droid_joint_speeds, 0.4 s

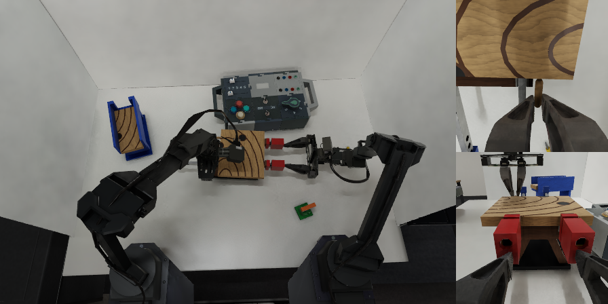R joints -17 48 26 -101 -92 15, 352 -180 94, 8 100 -1, 100 -8 1, 66. L joints -34 14 21 0 54 61, 315 89 117, 0 0 -100, -99 10 0, 6. Camera -20 32 1017, 39 -1 -92, -4 -100 -1

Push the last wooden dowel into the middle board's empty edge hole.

[0.00, 0.00, 0.00, 0.00, 0.00, 0.00, 0.00, -0.01, 0.01, -0.01, 0.00, 0.00, -0.01, 1.00]
